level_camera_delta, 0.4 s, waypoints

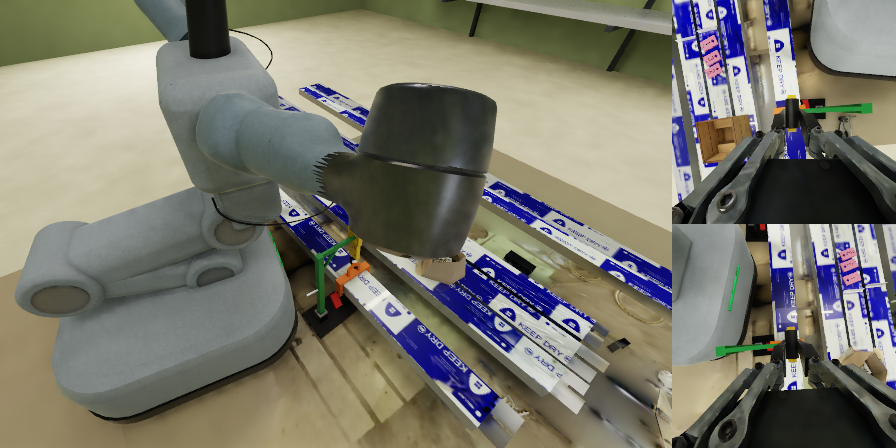R 53 583 587, -22 91 35, 81 -3 59, 18. L -350 582 1107, 24 92 -31, -86 5 -52, 18. Camera 973, 0 71 71, 100 0 0

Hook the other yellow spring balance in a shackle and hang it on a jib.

R497507497500500500482 L497508495499499500484
